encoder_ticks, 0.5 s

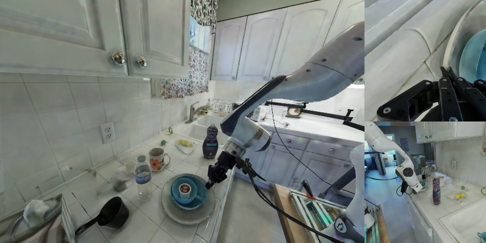R joints 6 3 -12 -148 82 144 -39, 481 38 29, 37 54 -75, 49 58 65, 4. Camera 433 445 471, 40 -85 -34, -90 -43 3
2120,2083,1912,363,2980,3684,1604,4

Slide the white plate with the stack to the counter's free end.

2195,2024,1994,330,3126,3776,1587,0
